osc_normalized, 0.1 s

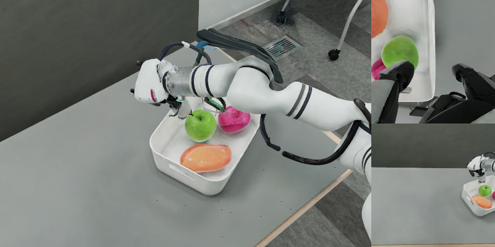R 452 -249 110, -2 -40 -92, 100 -4 -1, 53, tips 31 29 156, 28 107 164, 8 64 88, -10 70 89, -30 71 85. Camera 161 222 766, 28 -54 -79, -88 -47 0

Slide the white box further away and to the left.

[-0.001, 0.001, -0.048, 0.000, 0.000, 0.000, 0.04, 0.000, 0.000, 0.000, 0.000, 0.000, 0.000, 0.000, 0.000, 0.000, 0.000, 0.000, 0.000, 0.000, 0.000, 0.000]
